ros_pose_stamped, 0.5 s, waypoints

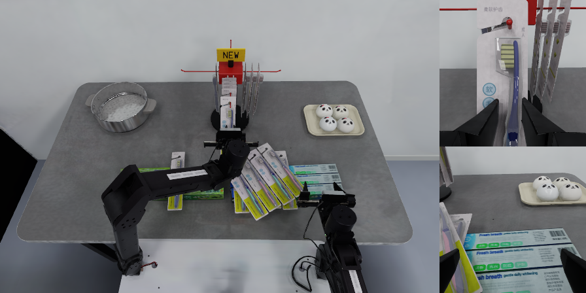R 239 -304 112, 97 -2 -26, -2 -100 -3, 92. L 397 -6 210, 98 1 -19, 1 -100 -1, 21. Camera -153 3 918, 56 3 -83, 2 -100 -2
right_pose: {position: {x: 0.2390, y: -0.3039, z: 0.1119}, orientation: {x: -0.793, y: 0.018, z: -0.610, w: 0.004}}
right_gripper: {position: 0.0920}
left_pose: {position: {x: 0.3968, y: -0.0060, z: 0.2100}, orientation: {x: -0.773, y: -0.001, z: -0.635, w: 0.007}}
left_gripper: {position: 0.0206}

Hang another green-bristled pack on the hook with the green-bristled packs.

left_pose: {position: {x: 0.4357, y: -0.0076, z: 0.1945}, orientation: {x: -0.683, y: 0.002, z: -0.730, w: 0.006}}
left_gripper: {position: 0.0000}
